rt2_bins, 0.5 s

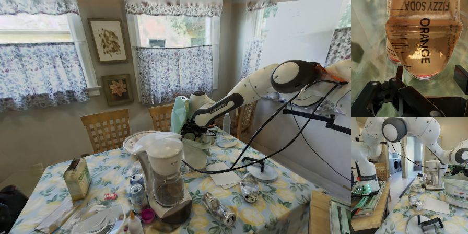R 771 -234 127, 29 -8 -95, 75 64 17, 73. Camera 230 476 639, 63 -69 -36, -75 -65 -6

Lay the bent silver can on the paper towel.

0 109 132 199 152 113 147 41
